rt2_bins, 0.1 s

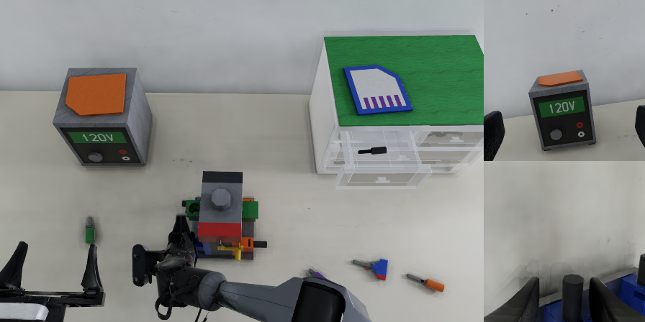R 275 135 31, 55 9 -83, 84 0 55, 36. L 187 297 262, 100 1 6, 1 -99 -12, 99. Camera 4 4 865, 51 0 -86, 1 -100 0

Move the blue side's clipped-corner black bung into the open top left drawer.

0 128 128 128 128 128 128 161 128 128 128 128 128 128 0
